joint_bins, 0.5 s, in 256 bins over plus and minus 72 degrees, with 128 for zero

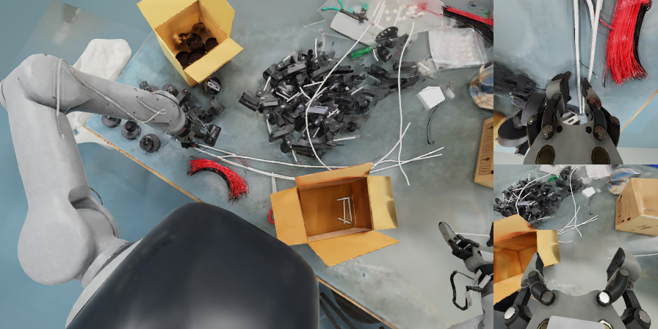R joints -76 -44 122 -105 -23 -28 79, 460 -451 329, 75 30 -59, 39 -92 2, 121. L joints 163 40 -114 -95 33 -19 -5, 333 307 18, 6 -29 -96, -98 -20 0, 19. Camera 194 7 1017, 16 10 -98, 53 -85 0

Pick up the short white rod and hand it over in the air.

128 128 128 128 128 128 128 255 127 133 134 129 125 131 133 0
